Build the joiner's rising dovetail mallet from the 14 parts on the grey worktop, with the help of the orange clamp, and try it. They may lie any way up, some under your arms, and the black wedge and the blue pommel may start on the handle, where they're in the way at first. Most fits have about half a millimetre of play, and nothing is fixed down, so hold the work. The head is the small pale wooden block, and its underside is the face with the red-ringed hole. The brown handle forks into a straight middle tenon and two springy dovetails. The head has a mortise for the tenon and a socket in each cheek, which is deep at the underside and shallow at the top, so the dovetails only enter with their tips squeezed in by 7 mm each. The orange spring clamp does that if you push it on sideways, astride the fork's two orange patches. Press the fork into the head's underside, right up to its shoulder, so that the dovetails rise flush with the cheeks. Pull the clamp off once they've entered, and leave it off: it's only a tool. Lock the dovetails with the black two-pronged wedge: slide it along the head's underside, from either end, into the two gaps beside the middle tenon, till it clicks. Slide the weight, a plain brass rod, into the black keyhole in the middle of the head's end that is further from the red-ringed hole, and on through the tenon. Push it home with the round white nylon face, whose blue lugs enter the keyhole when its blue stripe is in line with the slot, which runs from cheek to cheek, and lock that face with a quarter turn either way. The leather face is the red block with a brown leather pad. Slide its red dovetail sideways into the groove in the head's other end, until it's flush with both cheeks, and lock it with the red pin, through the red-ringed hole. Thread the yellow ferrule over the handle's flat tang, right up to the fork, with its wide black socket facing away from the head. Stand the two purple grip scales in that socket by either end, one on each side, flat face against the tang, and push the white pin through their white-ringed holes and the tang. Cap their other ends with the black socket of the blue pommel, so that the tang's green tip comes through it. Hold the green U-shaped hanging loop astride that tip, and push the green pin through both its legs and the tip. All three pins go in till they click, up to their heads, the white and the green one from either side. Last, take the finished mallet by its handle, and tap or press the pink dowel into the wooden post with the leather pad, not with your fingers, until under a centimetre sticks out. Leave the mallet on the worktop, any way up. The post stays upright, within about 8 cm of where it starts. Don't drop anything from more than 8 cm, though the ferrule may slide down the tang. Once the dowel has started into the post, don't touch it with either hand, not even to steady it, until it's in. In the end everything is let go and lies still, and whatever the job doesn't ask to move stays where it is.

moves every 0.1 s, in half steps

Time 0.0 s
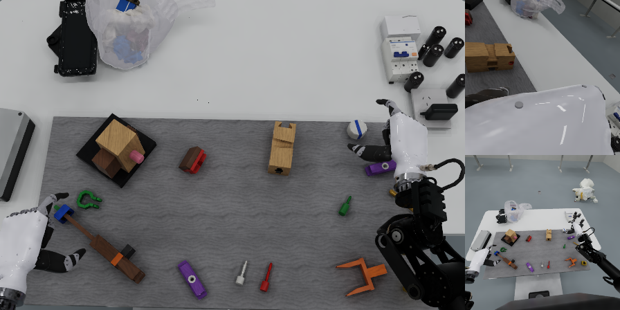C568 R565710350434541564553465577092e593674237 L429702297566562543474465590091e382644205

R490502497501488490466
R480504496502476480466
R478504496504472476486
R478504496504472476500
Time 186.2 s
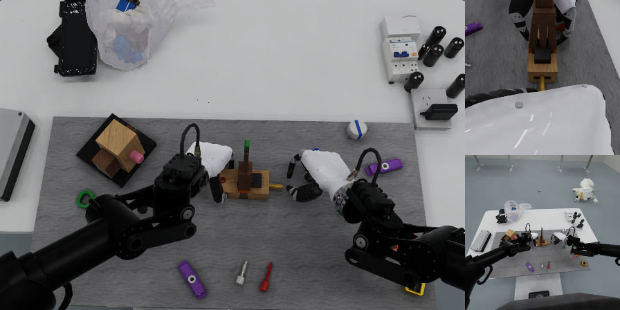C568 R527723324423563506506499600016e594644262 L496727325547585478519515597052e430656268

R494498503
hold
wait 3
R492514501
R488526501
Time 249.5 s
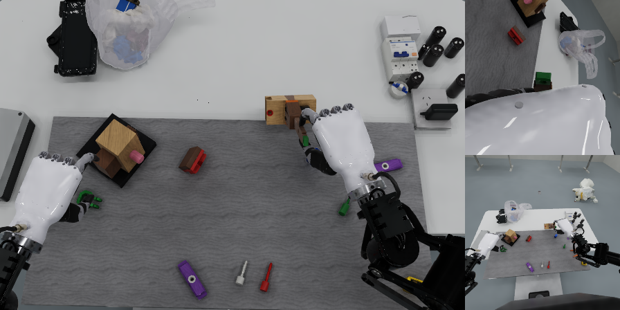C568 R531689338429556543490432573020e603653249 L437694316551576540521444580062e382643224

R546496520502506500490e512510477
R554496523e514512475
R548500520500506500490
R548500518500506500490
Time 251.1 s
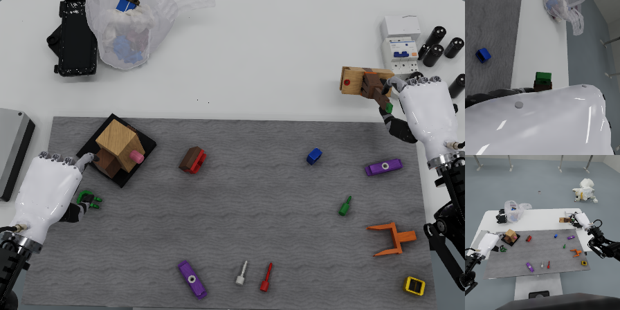C568 R568690353435555552498430572020e606655243 L437694316551576540521444580062e382643224

R540506518
R546508520500506502490
R523500512
R515502511
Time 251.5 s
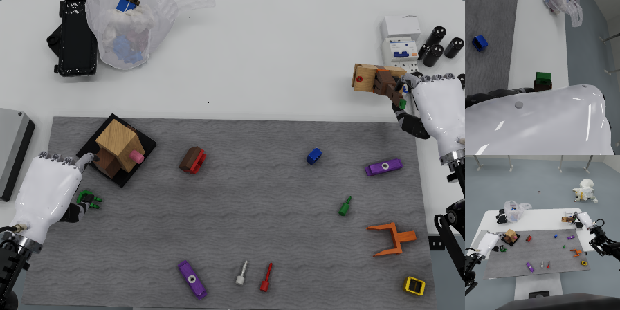C568 R575691356436555553500431572020e605656244 L437694316551576540521444580062e382643224

R519504510502502502490
R521506512
R515504509
R513502509500502502490
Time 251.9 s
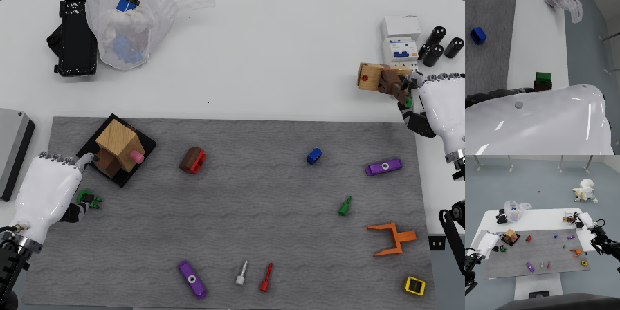C568 R579693357436555554501430572020e604657245 L437694316551576540521444580062e382643224

R513502509e490516499
R511502507e490516499
R513506505500504502490
R509506505
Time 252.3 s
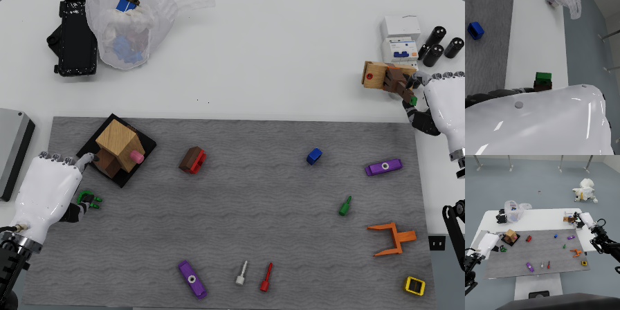C568 R581694359437555555502430572020e602659245 L437694316551576540521444580062e382643224

R502502504
hold
R498496502
R500496502
R500496502
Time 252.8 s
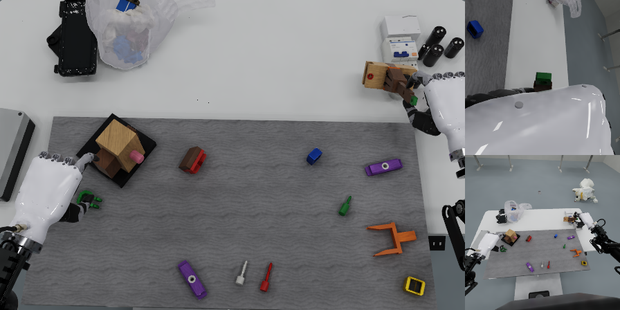C568 R581694359437555555502430572020e602659245 L437694316551576540521444580062e382643224

hold
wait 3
R501508506
R501514514502502500490
R500518518
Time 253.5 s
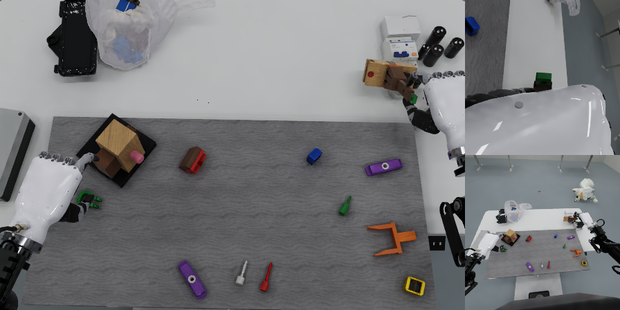C568 R582696361437554556503429571020e600660247 L437694316551576540521444580062e382643224

R500518518502502498490
R499516514
R499512508
R498510502
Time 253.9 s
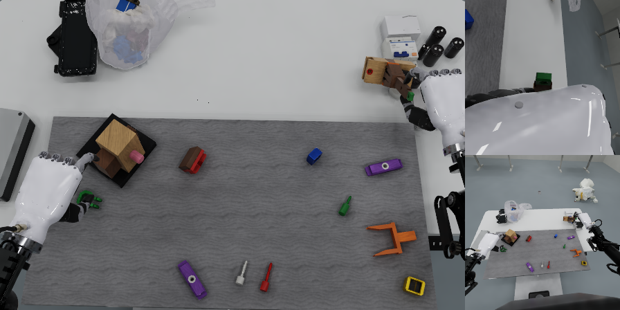C568 R582698363438554557503429570020e596662250 L437694316551576540521444580062e382643224

R498506496
R497504490
R499504484
R503506488
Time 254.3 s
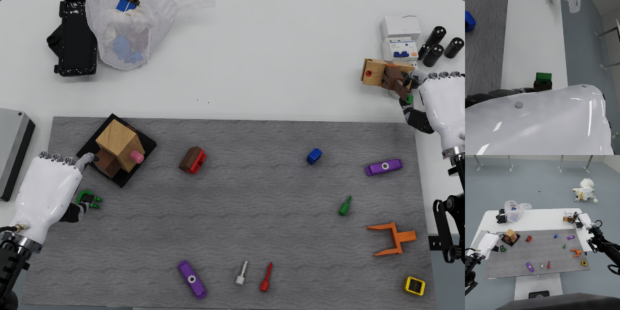C568 R581698362438553558504429570020e597662249 L437694316551576540521444580062e382643224

R501506488e503512486
R499504486e504512482
R499504490
R499504490
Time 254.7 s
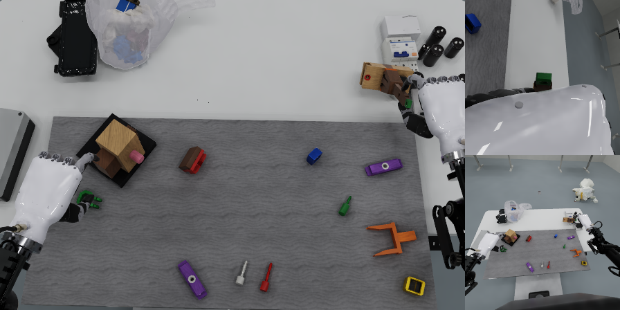C568 R581699360438554557503429570020e598664246 L437694316551576540521444580062e382643224

R503502486
R501502490
R502502496
hold
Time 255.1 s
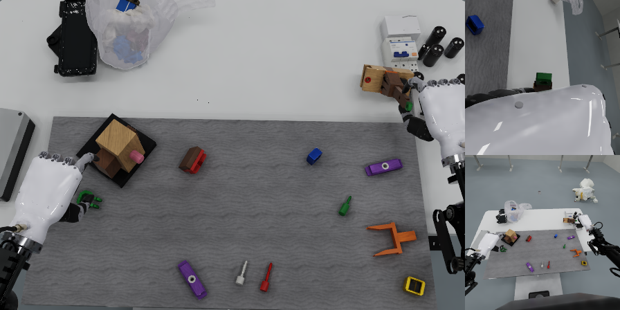C568 R581699358438554557503429570020e599664245 L437694316551576540521444580062e382643224

hold
R502502498
R502502498
R502504498
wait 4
R503498512
R504498522502500498490
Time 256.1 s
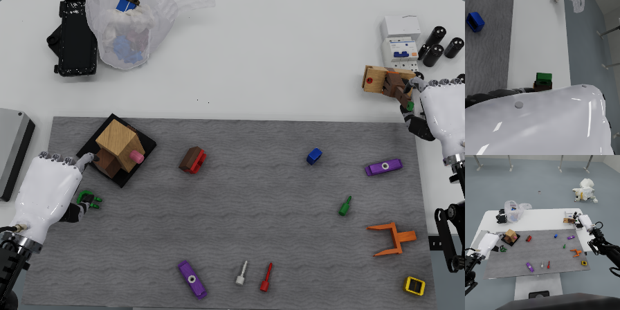C568 R582699359439555557502429570020e598664246 L437694316551576540521444580062e382643224

R498494518
R496494516
R498496516
R500496518
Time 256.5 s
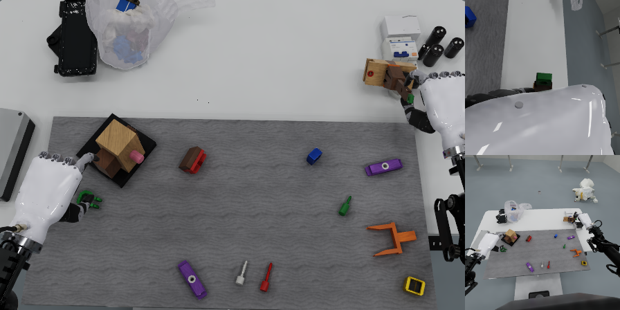C568 R582698363439555558502428570020e595663249 L437694316551576540521444580062e382643224

R497496512
R499500508
R499504508
R501506510
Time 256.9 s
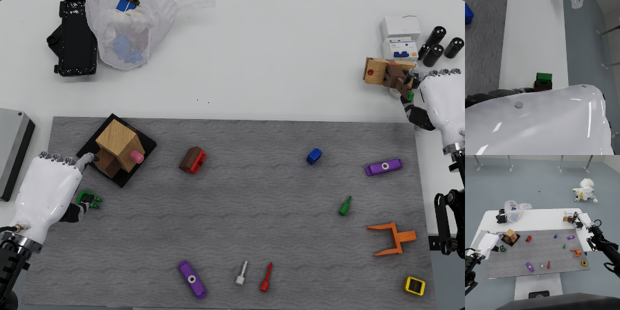C568 R583700364439555557502429570020e593663251 L437694316551576540521444580062e382643224

R499504510
R499502506
R496498502
R496496502
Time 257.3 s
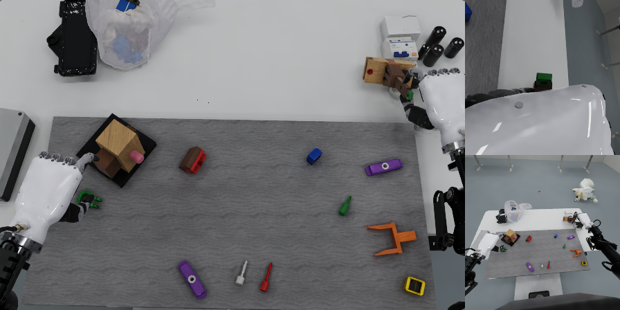C568 R583700365439555557502429570020e591664253 L437694316551576540521444580062e382643224

R496496502
R498496502
R498496502
hold
hold
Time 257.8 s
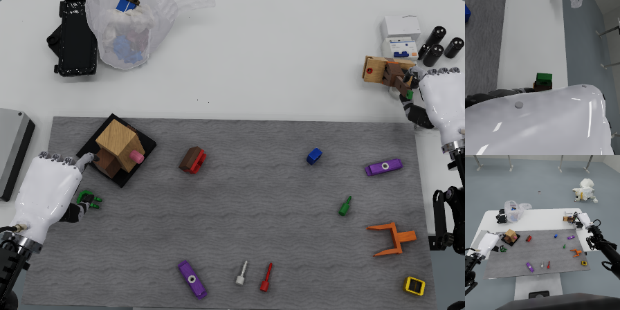C568 R582700365439554558502428570020e591664253 L437694316551576540521444580062e382643224

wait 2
R498504504
R499506506500504498490
R499508508
R497510508500504500490
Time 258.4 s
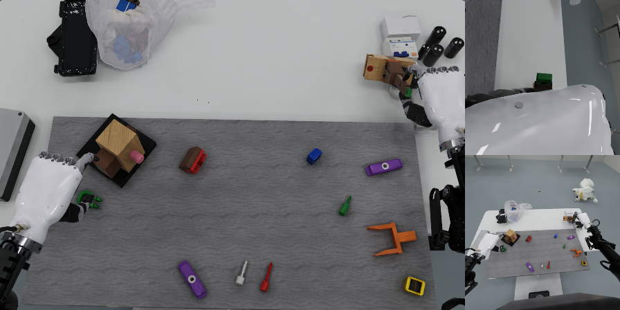C568 R583700366440554559503428569020e589664254 L437694316551576540521444580062e382643224

R498508504
R500508500
R502506498
R502506498
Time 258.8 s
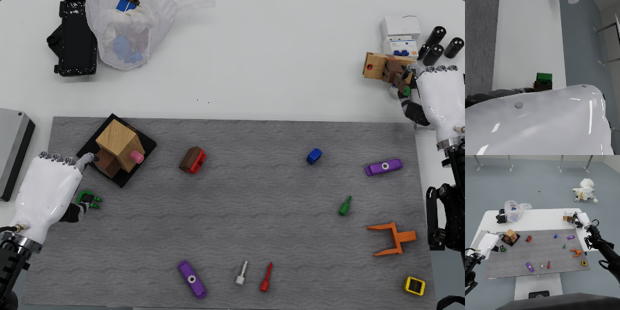C568 R582701367441554560504428569020e588664255 L437694316551576540521444580062e382643224

R502506498
R502506498
R502506498
R502506498
R502504498
R502504498
R502504498
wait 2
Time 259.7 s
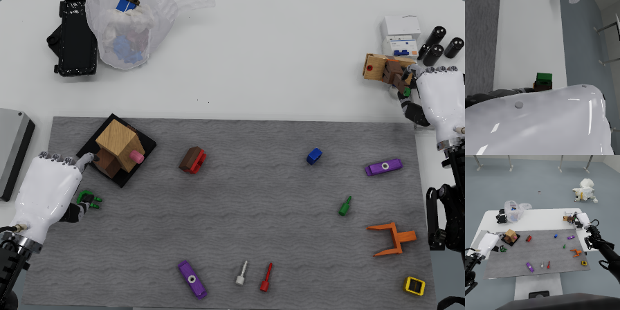C568 R582701367441554560505428569020e588664255 L437694316551576540521444580062e382643224

hold
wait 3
R498500496
R497500490
R495498488
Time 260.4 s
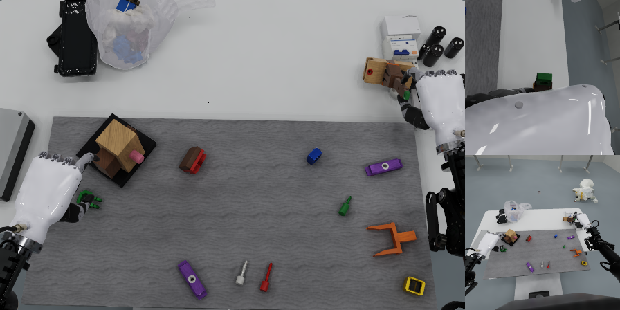C568 R582702366441555560505429570020e590665253 L437694316551576540521444580063e382643224

R495494488
R495492488
R495492488
R495492488
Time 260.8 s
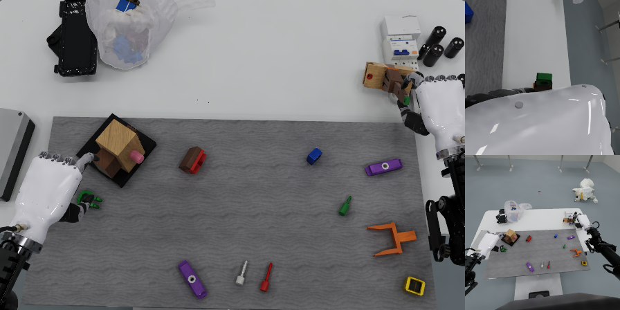C568 R582702363441555559505429570020e593665250 L437694316551576540521444580063e382643224

R493492489
R493492491
R493490491e504512484
R495490494e501510488
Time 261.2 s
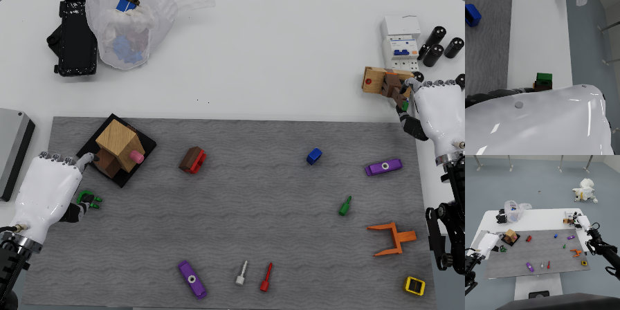C568 R581703360442556559503429571020e595666247 L437694316551576540521444580063e382643224

R498490500
R496490502
R496490504
R496490504
R496490504
R496490502
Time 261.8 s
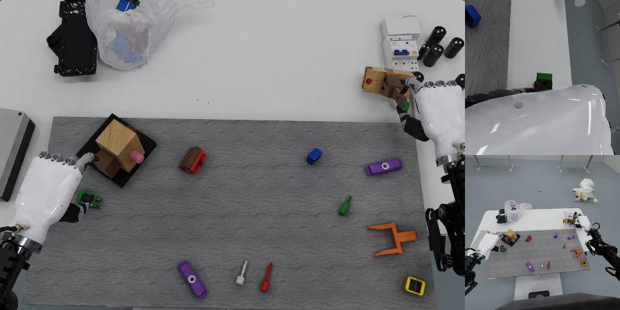C568 R581702360441555559504429570020e595667246 L437694316551576540521444580063e382643224

R498492502
R498496502
hold
hold
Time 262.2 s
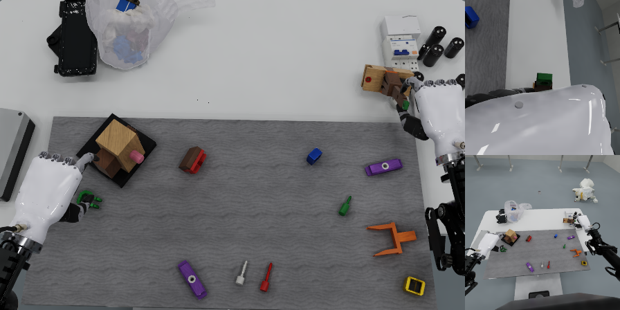C568 R581702360441554560504428570020e595667246 L437694316551576540521444580063e382643224

hold
R496498496498506500490
R491496493494510501490
R489498493490512501490
R490500497490512501490
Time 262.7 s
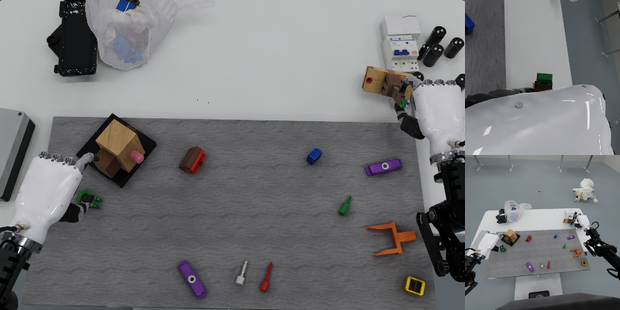C568 R580700360445556562511431572020e597666244 L437694316551576540521444580063e382643224

R490498501492512501490
R492500505492512501490
R491498507492514501490
R487496507492514503490
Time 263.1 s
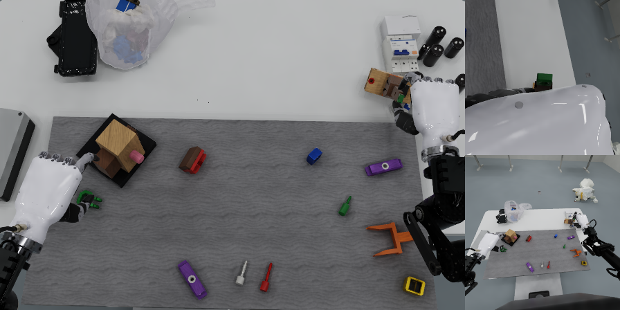C568 R579700361451559564520436574020e596666245 L437694316551576540521444580063e382643224

R487496507492510503490
R491496509492510503490
R495494511490512503490
R495494513490512505490
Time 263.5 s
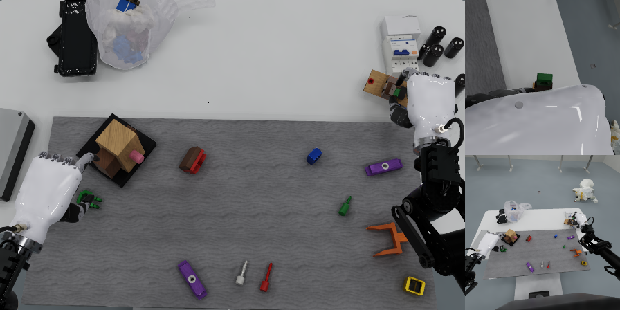C568 R578699363455562565528441576020e594666248 L437694316551576540521444580063e382643224

R495492514492512505490
R495494513490512505490
R497494512490512505490
R497492512492512505490
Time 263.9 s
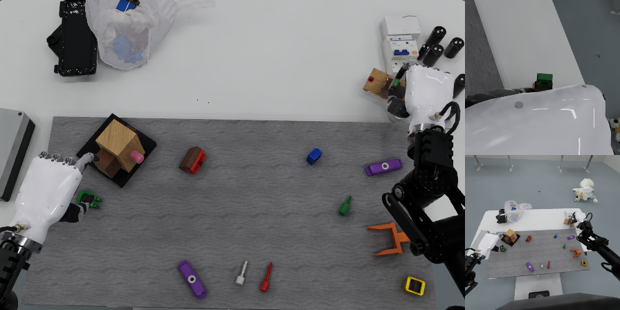C568 R577697366459564565537447576020e591665252 L437694316551576540521444580063e382643224

R499494514490510505490e476504518
R501496514488510505490e474502519
R503496514489510507490
R501494514491508507490
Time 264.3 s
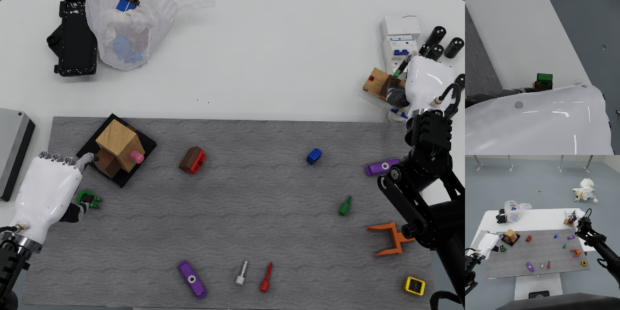C568 R578696368460567562545455577020e587664256 L437694316551576540521444580063e382643224

R501496510494506505490
R501498510492506505490
R503498510490508505490
R501496508494506503490
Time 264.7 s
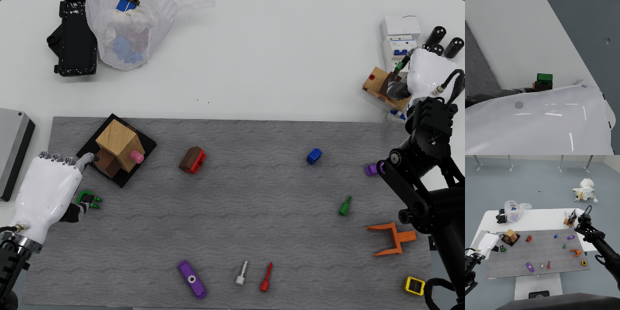C568 R578695370461569561550460577020e584662259 L437694316551576540521444580063e382643224

Re486506503
Re490508499
R500506498
R502506498
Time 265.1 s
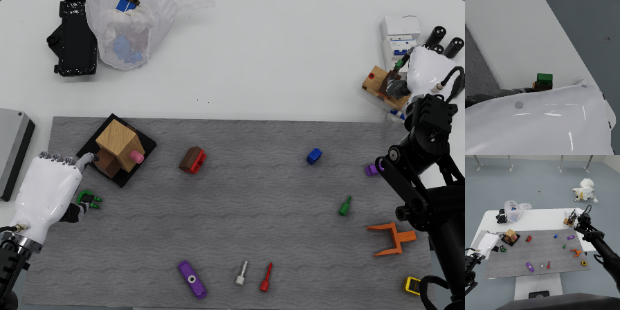C568 R578695371461568561551461577020e582663259 L437694316551576540521444580063e382643224

R502504498
hold
hold
hold
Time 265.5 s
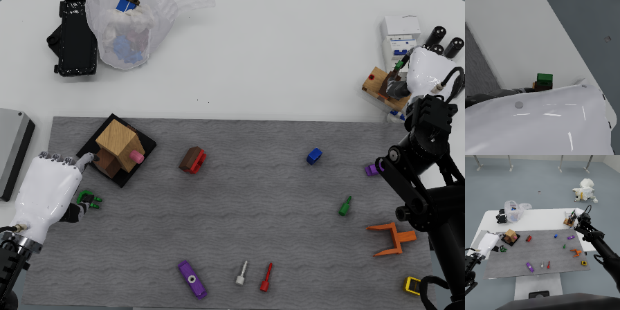C568 R578696371461569561551461577020e582663260 L437694316551576540521444580063e382643224

hold
R500490502
R503482506
R509480507500504504490
R515484507497508506490
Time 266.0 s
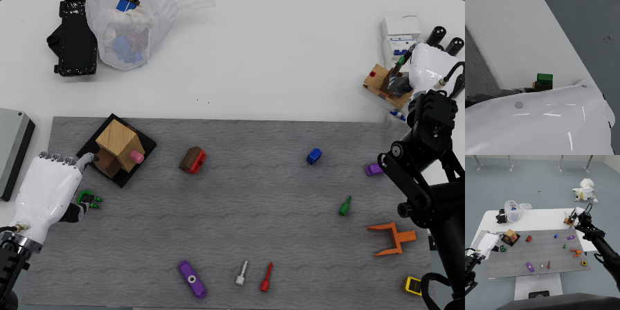C568 R579693371461569561552462577020e582662260 L437694316551576540521444580063e382643224

R523492506495510507490
R521492506495510509490
R505496506491506511490
R489494509489502511490e474488519
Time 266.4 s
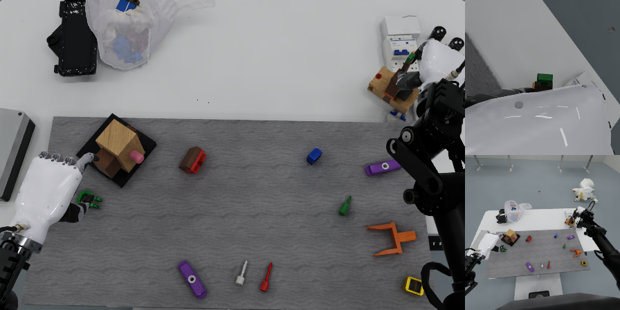C568 R582693372461570559558469576020e581659263 L437694316551576540521444580063e382643224

R481492510493502509490e470492519
R479496508495500509490
R482498506495500507490
R484500503495500507490
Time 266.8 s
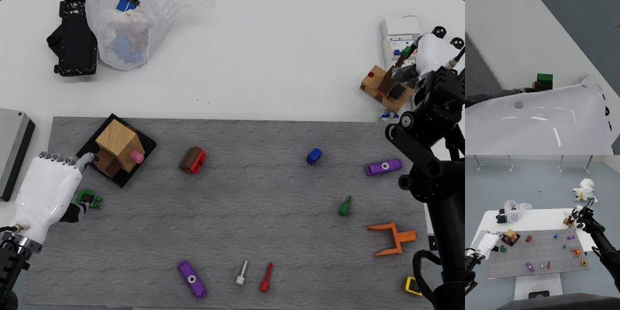C568 R579691374457571556559475577020e577657266 L437694316551576540521444580063e382643224

R482502504496500504490
R482502504494500505490
R486500503
R492500501
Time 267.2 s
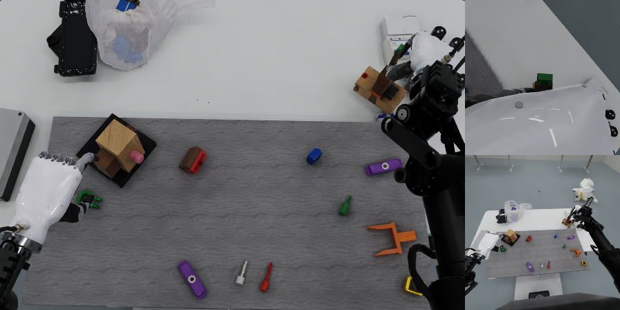C568 R576692374456572554560479577020e575655268 L437694316551576540521444580063e382643224

hold
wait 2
R505500506
R511498513
R515500513
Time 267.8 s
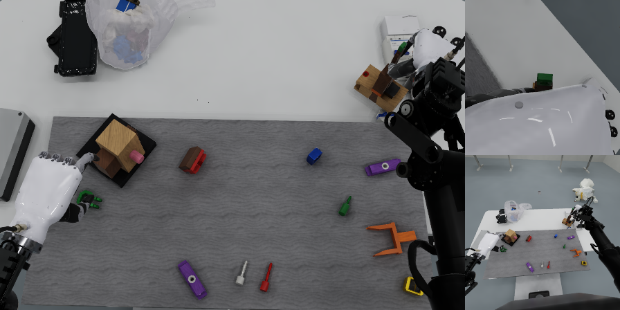C568 R578692375455571554560480577020e574653268 L437694316551576540521444580063e382643224

R517502506
R516506499
R519510492
R505510487
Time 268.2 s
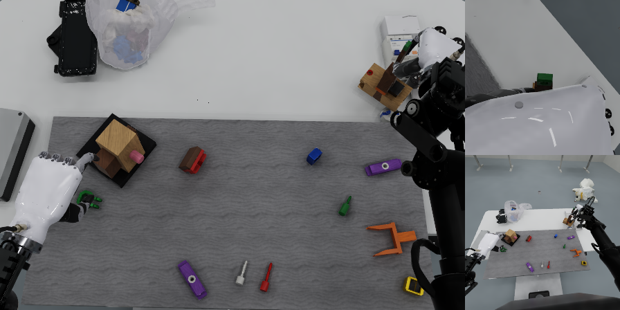C568 R580692376455571554560478577020e575653268 L437694316551576540521444580063e382643224

R491508487
R481508490
R477508492
R474508496
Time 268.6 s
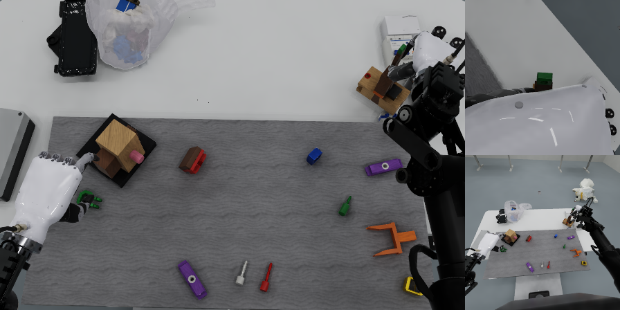C568 R577692374456571555560478577020e575655267 L437694316551576540521444580063e382643224

R472508499498500502490
R474506500
R478504500
R484504499
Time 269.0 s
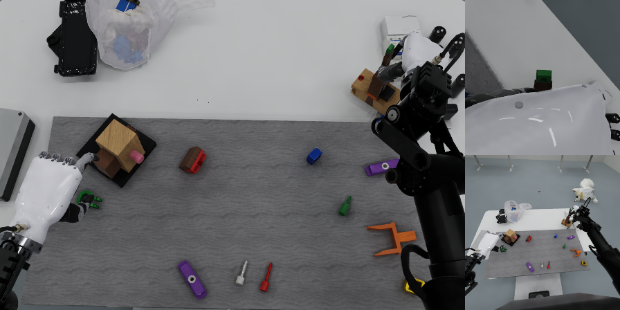C568 R573692374455571554560479577020e573656268 L437694316551576540521444580063e382643224

R484504499498500502490e480504504
R482504500e478504504
R480504502
R488502501
